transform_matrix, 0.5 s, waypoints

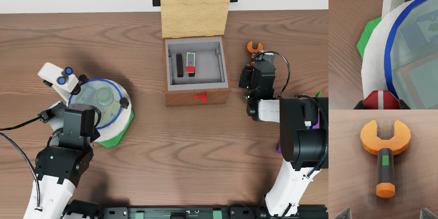R 489 -272 44, 83 -18 -53, -21 -98 0, 44. L 239 284 185, 54 36 -76, 60 -80 4, 22. Camera 19 23 914, 35 2 -94, 0 -100 -2
right matrix: 0.522 -0.210 0.826 0.489 -0.112 -0.978 -0.178 -0.272 0.845 0.000 -0.534 0.044; gripper: 0.044
left matrix: 0.597 0.596 0.537 0.239 0.475 -0.802 0.362 0.284 0.646 0.039 -0.762 0.185; gripper: 0.022

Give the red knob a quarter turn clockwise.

right matrix: 0.522 -0.210 0.827 0.489 -0.112 -0.978 -0.178 -0.272 0.845 0.000 -0.534 0.044
left matrix: 0.648 0.556 0.521 0.235 0.433 -0.831 0.350 0.284 0.627 -0.001 -0.779 0.178; gripper: 0.000
